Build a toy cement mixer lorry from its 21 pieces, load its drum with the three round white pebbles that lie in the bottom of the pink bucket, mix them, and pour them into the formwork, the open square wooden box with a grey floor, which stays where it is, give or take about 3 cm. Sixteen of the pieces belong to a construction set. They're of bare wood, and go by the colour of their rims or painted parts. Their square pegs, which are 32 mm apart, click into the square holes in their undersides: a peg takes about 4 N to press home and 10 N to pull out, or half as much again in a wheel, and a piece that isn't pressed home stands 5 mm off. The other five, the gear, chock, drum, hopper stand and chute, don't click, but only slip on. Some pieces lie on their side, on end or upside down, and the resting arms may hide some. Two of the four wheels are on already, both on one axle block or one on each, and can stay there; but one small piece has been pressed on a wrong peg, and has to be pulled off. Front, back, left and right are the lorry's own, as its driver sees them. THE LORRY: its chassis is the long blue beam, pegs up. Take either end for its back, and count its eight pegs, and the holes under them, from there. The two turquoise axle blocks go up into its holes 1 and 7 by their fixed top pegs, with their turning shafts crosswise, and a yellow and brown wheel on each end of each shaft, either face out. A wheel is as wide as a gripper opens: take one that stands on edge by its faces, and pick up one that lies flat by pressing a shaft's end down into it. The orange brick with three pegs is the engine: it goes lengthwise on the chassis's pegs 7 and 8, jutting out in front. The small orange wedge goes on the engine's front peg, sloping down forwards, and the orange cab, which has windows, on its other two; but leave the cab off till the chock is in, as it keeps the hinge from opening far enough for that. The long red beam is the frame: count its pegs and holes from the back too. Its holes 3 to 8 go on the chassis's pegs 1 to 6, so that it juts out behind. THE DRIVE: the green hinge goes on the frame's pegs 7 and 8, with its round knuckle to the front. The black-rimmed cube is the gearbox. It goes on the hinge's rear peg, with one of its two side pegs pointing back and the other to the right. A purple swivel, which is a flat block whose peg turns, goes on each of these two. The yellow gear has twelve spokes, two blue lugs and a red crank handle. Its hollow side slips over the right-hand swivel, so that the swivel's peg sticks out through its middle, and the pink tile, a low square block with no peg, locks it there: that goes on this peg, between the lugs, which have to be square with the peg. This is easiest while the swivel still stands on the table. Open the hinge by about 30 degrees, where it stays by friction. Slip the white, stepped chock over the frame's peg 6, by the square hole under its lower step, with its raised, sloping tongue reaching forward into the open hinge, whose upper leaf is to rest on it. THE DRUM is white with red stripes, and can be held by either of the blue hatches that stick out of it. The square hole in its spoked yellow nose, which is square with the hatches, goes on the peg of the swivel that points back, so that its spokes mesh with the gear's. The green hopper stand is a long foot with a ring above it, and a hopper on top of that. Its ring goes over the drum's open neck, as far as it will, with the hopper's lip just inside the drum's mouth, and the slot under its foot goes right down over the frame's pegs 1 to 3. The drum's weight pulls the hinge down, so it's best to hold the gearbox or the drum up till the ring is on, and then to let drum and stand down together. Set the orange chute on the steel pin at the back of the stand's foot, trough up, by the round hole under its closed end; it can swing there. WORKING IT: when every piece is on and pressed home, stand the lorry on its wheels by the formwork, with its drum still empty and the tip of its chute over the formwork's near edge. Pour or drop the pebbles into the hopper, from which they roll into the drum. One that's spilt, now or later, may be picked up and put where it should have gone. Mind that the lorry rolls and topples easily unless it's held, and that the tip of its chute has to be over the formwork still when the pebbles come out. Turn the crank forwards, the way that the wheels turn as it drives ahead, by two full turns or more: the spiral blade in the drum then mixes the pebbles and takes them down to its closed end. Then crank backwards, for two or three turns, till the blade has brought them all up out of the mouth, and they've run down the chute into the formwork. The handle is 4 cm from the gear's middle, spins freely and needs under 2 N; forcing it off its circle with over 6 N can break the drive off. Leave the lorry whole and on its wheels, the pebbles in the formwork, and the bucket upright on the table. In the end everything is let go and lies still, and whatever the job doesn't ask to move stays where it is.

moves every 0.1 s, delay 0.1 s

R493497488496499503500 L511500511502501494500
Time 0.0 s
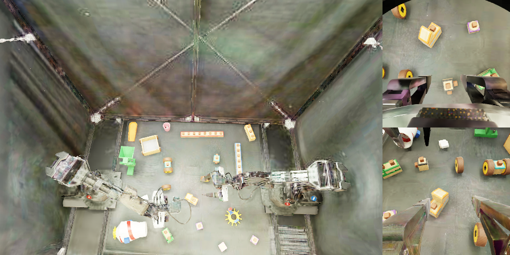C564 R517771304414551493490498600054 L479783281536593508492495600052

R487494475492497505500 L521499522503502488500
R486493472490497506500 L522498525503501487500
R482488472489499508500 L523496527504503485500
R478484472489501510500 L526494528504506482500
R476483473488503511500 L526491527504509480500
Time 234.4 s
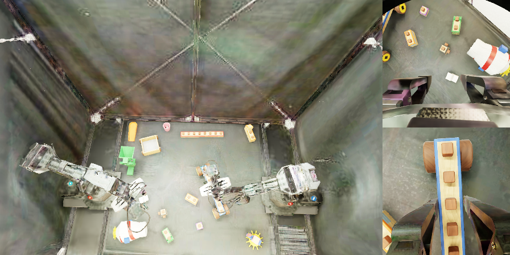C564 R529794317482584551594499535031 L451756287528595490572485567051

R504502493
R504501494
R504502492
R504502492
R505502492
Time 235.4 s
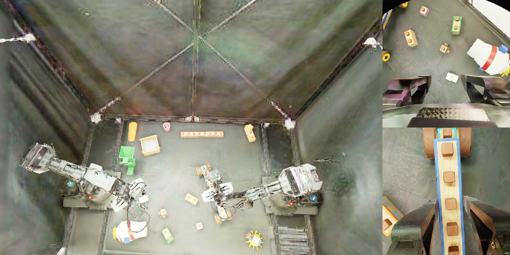C564 R531794313482584551594499535031 L451756287528595490572485567051

hold
R501502500
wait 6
R496501509
R492501518
R490501526
R489500528
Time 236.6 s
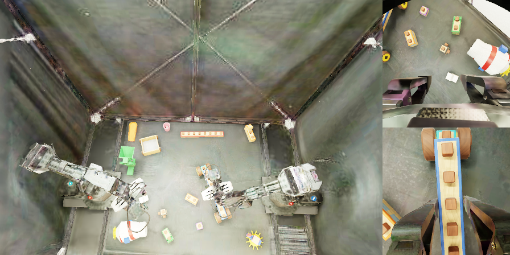C564 R530795316482584551594499535031 L451756287528595490572485567051

R488499526
R488498523
R489498518
R491498516
R491498513
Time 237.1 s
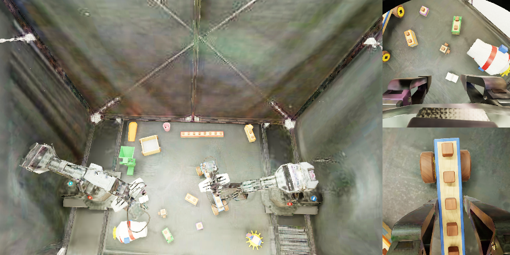C564 R528795324483585551594498535031 L451756287528595490572485567051

R491497513
R492498512
R492498512
R493497510
R494498507
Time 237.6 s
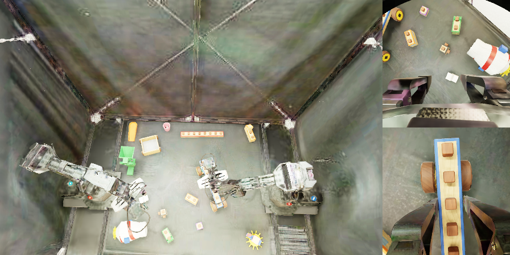C564 R527795328483585550594498534031 L451756287528595490572485567051

R495499505499500500490
R494499503
R495500503
R495499503
R495499503
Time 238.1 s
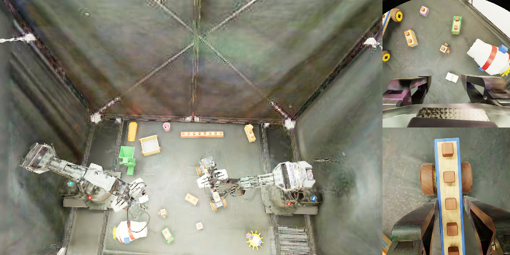C564 R526796328484585550594498535031 L451756287528595490572485567051

R495499503
R495499503
R495498503
R496498502
R498498501
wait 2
